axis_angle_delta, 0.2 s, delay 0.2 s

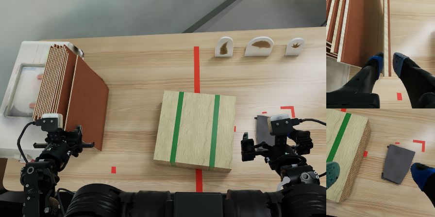R 231 -186 174, 73 11 -67, 14 -99 0, 94. L 249 335 185, 77 -7 -64, -2 -100 8, 13. Camera 1 5 928, 37 10 -92, 2 -99 -11

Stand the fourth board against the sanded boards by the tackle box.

right position: 0.0 0.0 0.0; gripper: 9.4
left position: -1.3 0.2 0.8; rotation: -0.43 0.90 -0.07 1.0; gripper: 1.2
